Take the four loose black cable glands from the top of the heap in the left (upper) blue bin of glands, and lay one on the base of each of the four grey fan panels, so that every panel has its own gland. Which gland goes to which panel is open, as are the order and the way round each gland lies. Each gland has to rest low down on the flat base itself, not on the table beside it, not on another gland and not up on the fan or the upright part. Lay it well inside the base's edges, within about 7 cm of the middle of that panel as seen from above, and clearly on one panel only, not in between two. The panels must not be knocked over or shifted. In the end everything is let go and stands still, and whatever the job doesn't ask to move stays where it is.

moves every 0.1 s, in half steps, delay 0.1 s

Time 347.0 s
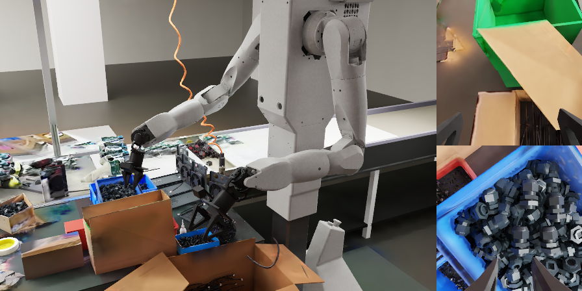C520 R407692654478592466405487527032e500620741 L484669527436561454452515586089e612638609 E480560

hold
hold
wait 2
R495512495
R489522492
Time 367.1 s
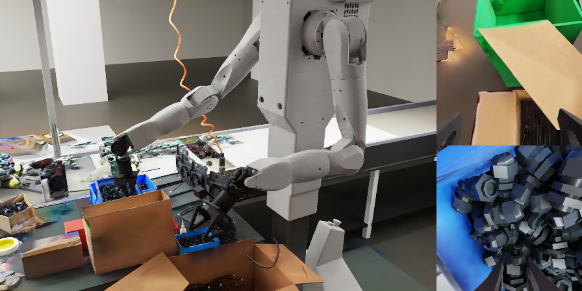C520 R407702656513599491401513504021e488615716 L485669527436561453452515586089e612638609 E480560

R498460500
R498446502
R496444510
R496468512
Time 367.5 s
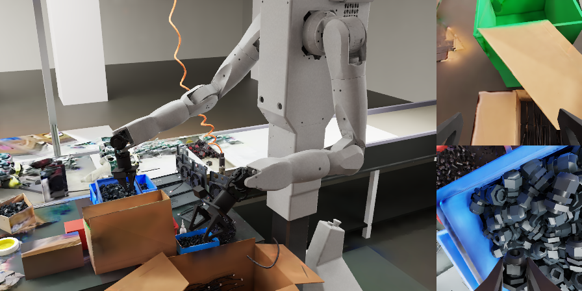C520 R407693654513599490401514503021e487614719 L485669527436561453452515586089e612638609 E480560

R497492508
R503508509
R506506503
R504504501
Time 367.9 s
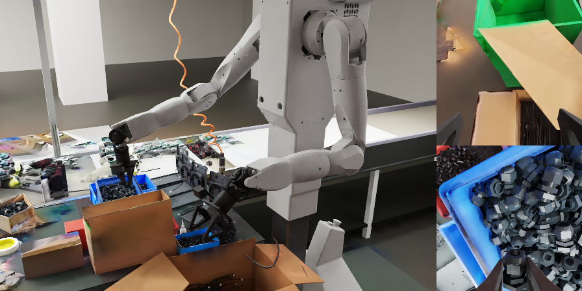C520 R406689655512599490401513503021e486614721 L485669527436561453452515586089e612638609 E480560

R504504503
R504504503
hold
hold
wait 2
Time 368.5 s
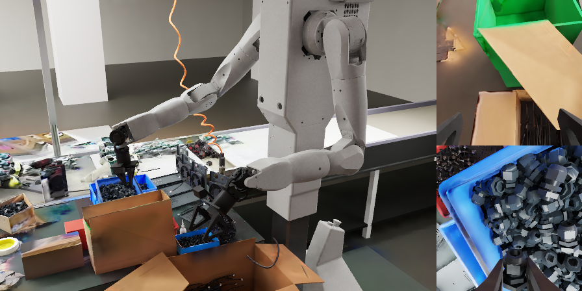C520 R406690656513599490401513503021e487614723 L485669527436561453452515586089e612638609 E480560

hold
R510492512
R522484526
R549480557
R565482588
R579500608
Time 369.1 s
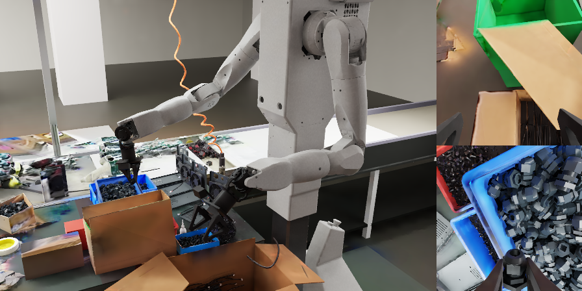C520 R415685662512599490401512503021e492616734 L485669527436561453452515586089e612638609 E480560

R589516614502502500490
R595532613501506504490e592514617
R601542616503508507490e609516613
R610556617503508509490e626516608
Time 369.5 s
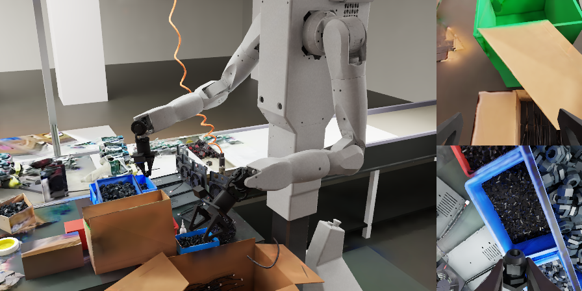C520 R426688679509599490401510506021e503617753 L485669527436561453452515586089e612638609 E480560

R619570629503510509490e643514606
R624592634502512511490e655518594
R627612640502514511490e667518584
R619638627502514512490e662528553
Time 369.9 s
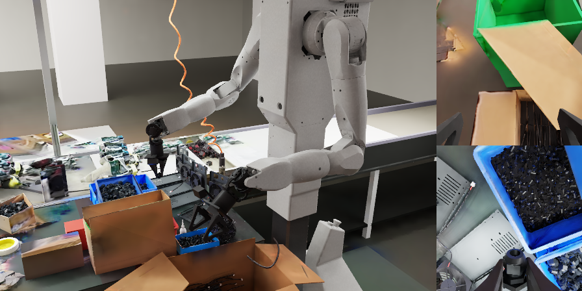C520 R437696692504599491401505510021e518620762 L485669527436561453452515586089e612638609 E480560

R611662611502514512490e654536523
R602670586501512508490e631540495
R589666561502508502490e600538474
R572628532501506496490e558530467
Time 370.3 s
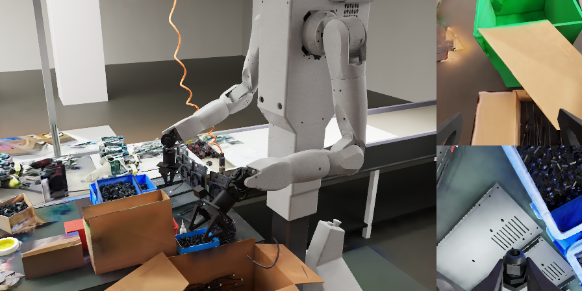C520 R448720707496600493401497517021e533625763 L485669527436561453452515586089e612638609 E480560

R534572502
R490524486
R476510496
R484502497498500502521
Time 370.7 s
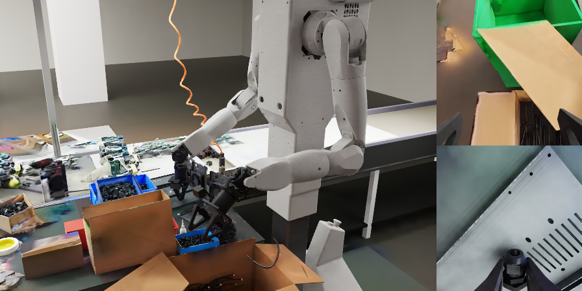C520 R454731708498600492402499518021e540628759 L484669527436561454452515586089e612638609 E480560

R494502497498498500521
R496500497500498500516
R494498497
R495496495
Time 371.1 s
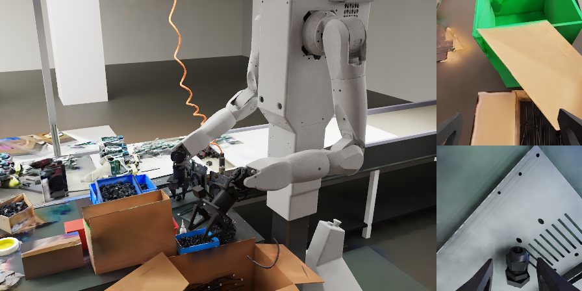C520 R454732708498600492402499517041e539628759 L484669527436561454452515586089e612638609 E480560

R494496497
R496498497
hold
hold
hold
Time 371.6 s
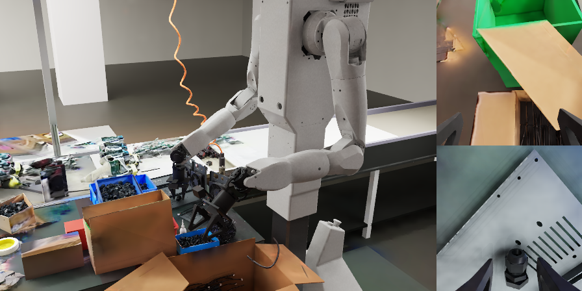C520 R453732708498600492402499517041e539628759 L484669527436561454452515586089e612638609 E480560

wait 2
R500480500
R498460498
R491424494
R482398497500498502500
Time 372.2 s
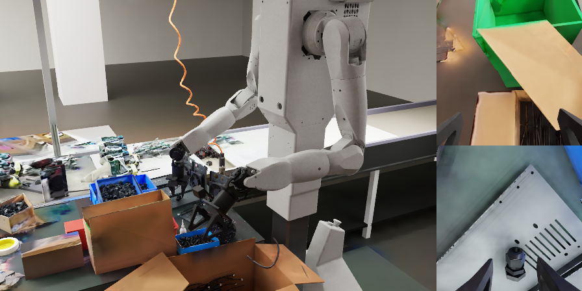C520 R452726705498600491401500517041e538627761 L484669527436561454452515586089e612638609 E480560

R471386489500492502500
R459384479500488502500
R438398460502486502500
R416408440501484504500
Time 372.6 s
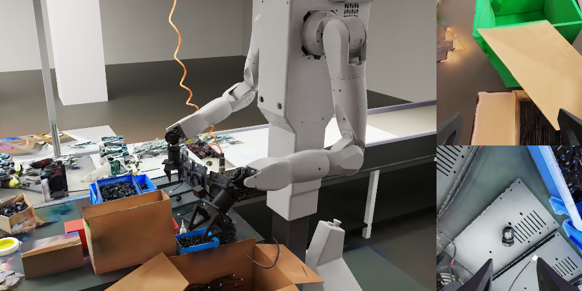C520 R447703701501600491400501510041e530622767 L484669527436561454452515586089e612638609 E480560

R397418425499486506500e411500447
R391426420497486504500e410504429
R393440410498486502500
R394444402498484502500e399494409
